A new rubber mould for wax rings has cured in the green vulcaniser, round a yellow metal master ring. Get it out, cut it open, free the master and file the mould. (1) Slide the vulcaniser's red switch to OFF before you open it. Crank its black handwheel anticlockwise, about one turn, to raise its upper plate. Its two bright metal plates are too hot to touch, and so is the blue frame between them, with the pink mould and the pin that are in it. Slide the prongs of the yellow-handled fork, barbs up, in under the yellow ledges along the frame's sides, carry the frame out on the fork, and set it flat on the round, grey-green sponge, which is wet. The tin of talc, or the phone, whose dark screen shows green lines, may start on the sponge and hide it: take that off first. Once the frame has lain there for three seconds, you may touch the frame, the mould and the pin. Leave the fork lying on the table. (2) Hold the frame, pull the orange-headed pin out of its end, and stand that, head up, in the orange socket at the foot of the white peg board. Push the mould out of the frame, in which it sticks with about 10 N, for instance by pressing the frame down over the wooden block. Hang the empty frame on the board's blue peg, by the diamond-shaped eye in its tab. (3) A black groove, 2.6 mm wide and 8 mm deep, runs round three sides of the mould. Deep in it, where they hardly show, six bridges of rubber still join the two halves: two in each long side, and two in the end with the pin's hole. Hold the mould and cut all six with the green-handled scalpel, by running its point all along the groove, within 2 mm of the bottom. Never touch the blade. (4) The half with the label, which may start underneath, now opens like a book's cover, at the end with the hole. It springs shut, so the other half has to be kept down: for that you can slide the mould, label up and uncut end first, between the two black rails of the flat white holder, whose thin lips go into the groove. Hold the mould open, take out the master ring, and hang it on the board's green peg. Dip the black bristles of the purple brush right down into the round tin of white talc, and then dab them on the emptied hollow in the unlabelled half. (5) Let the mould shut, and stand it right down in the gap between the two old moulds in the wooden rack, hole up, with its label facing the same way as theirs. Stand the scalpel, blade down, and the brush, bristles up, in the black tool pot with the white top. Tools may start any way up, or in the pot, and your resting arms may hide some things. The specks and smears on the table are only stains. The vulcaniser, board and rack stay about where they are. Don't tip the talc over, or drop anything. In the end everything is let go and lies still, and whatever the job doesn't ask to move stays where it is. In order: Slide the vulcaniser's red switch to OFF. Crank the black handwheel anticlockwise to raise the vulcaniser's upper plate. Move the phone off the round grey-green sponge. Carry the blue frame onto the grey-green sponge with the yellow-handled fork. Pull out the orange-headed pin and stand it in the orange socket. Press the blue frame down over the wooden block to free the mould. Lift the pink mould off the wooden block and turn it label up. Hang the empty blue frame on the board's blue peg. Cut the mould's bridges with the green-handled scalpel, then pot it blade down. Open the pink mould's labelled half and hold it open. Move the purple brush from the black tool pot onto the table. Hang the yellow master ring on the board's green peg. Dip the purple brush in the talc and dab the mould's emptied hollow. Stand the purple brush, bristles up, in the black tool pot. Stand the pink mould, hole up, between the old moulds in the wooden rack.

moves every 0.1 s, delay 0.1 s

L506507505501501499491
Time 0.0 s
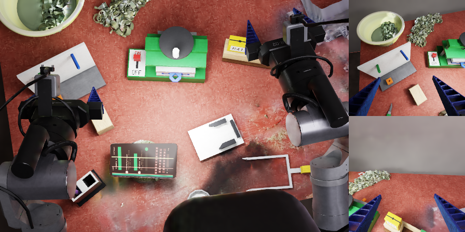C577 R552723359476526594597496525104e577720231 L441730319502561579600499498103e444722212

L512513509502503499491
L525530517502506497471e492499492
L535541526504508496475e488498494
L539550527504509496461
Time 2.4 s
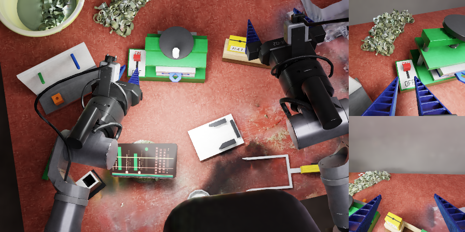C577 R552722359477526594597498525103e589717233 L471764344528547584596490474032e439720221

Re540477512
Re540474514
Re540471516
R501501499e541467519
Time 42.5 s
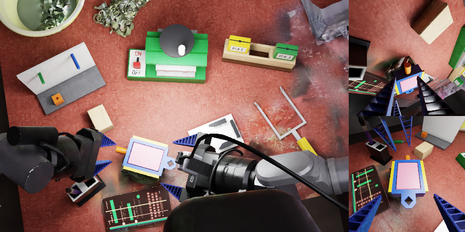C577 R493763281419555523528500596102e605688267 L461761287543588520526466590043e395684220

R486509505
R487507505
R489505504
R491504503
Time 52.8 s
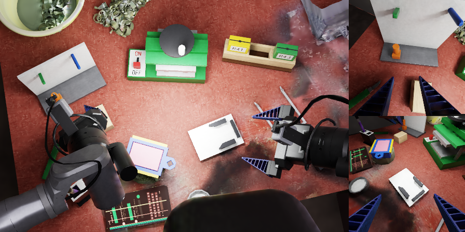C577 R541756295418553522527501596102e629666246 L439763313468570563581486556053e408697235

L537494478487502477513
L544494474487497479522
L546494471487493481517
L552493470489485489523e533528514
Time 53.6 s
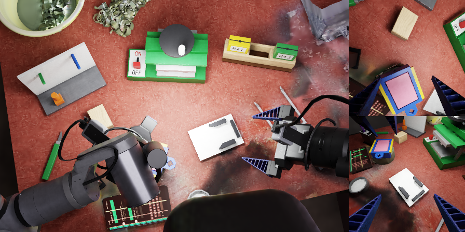C577 R541756295418553522527501596102e629666246 L473760292486593533554479582101e423702246

L516499490495490506500e519463552
L516497491495487511500
L521497488493483515500
L516496493495488513500e551468534
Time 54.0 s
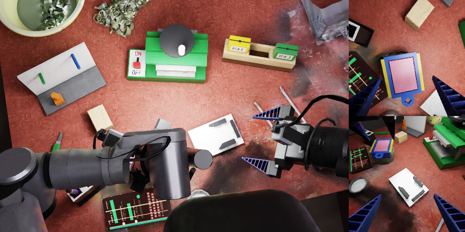C577 R541756295418553522527501596102e629666246 L481760285470593519537493593103e435691263

L508497499498492509500
L503500499499496504500
Le504496503
L498500500
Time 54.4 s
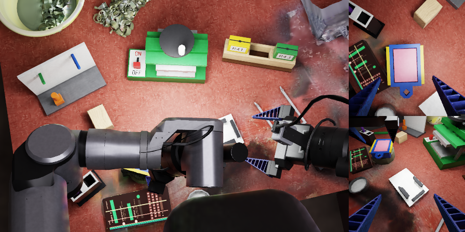C577 R541756295418553522527501596102e629666246 L485759284459591512528500596103e448684271

L498500501
hold
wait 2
L497504500
L496508500
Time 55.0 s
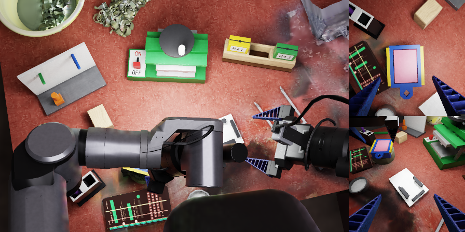C577 R541756295418553522527501596102e629666246 L485759284459590512528500596103e448683272

L493516501
L491521501499499500500e497492503
L489521501e498489505
L489516505
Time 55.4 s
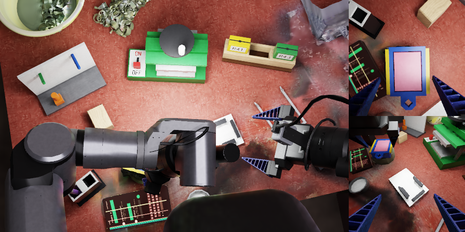C577 R541756295418553522527501596102e629666246 L482766284459591510527501596103e447683272

L493512502
L496509500
L498504500500500500460e502492504
L499502500500500500460e503491504
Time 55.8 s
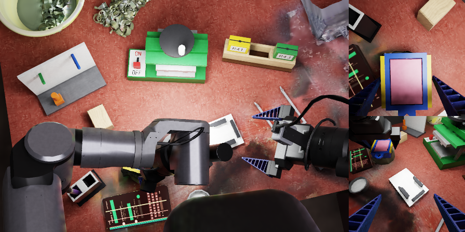C577 R541756295418553522527501596102e629666246 L480770285459591511527501596096e446682272

L499499503501501500460
L500500501500500500460
L500499501500500500460
L501499501500501500460
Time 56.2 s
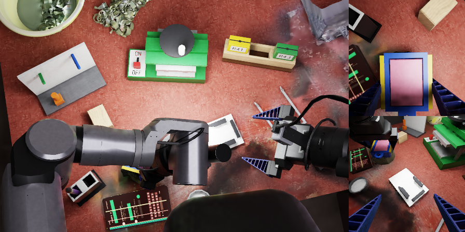C577 R541756295418553522527501596102e629666246 L479770285459590511527501596086e446680273

L500491501
L499482501500502500490
L486483514501511500490
L475489525501521500490e474473503
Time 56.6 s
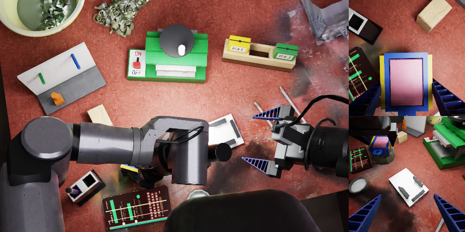C577 R541756295418553522527501596102e629666246 L478766286459591513531501595086e444677273

L466496529501524501490e468474500
L467500530500525500490
L466502528500524500490
L466501529501524500490
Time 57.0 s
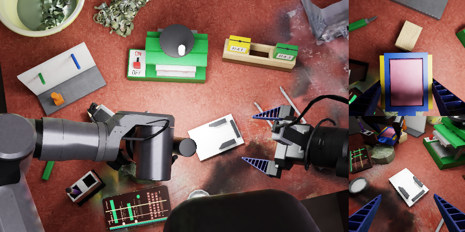C577 R541756295418553522527501596102e629666246 L465765298467591526563500578086e431668272

L468501527500524500490
L468501527500523501490
L476500520500517500490e476497485
L483500514501510500490e482502487
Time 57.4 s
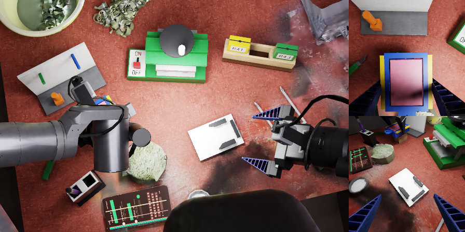C577 R541756295418553522527501596102e629666246 L453766309478590536586501551086e418662267

L494501506500504499490
L498500502
hold
hold
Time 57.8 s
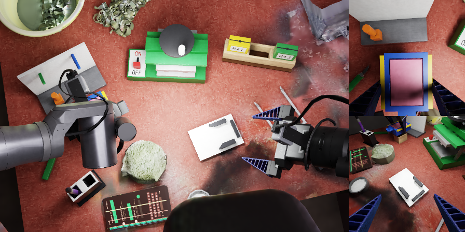C577 R541756295418553522527501596102e629666246 L450766312480591538589500546086e414663264

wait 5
L501503500
L501505499
L502510498500499501490
L502515498
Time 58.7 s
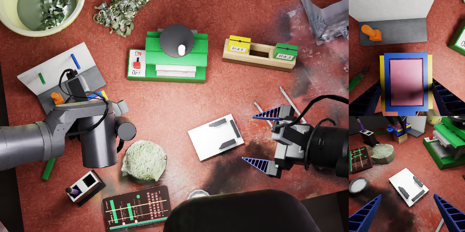C577 R541756295418553522527501596102e629666246 L450767312480590538589500546086e415663264

L501516498
L499515499
L500515499e501515497
L500516498e501516496
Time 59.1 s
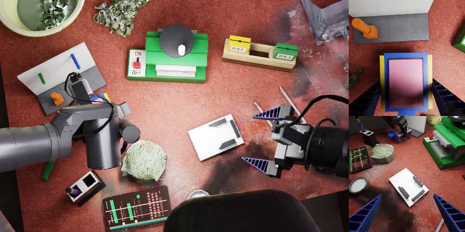C577 R541756295418553522527501596102e629666246 L450773312479590538588501547086e417668265

L500515498
L500513499
L501510499
L501508498
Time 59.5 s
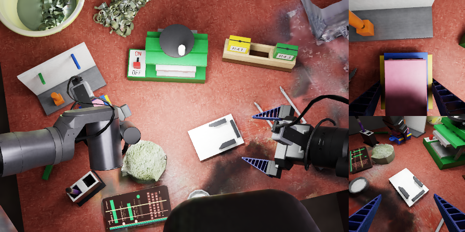C577 R541756295418553522527501596102e629666246 L450778312479590538588501547086e418672264

L500504498500500500518
L500503498500500500518
L501502498500500500515
L500502498
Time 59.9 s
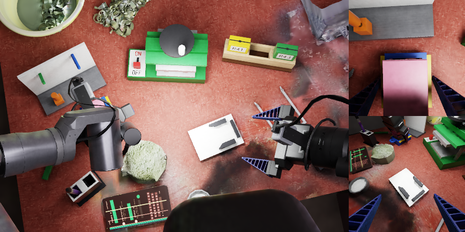C577 R541756295418553522527501596102e629666246 L450779312479590538588500547102e418673264

L500502498
L500502498
L501501498
L501494499
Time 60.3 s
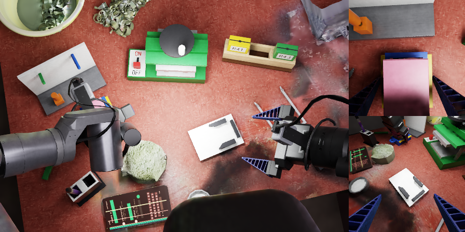C577 R541756295418553522527501596102e629666246 L450779312479590538588501547103e418673264

L500488499
L498475502499501499491
L499466503499501499491
L500470505500501499486
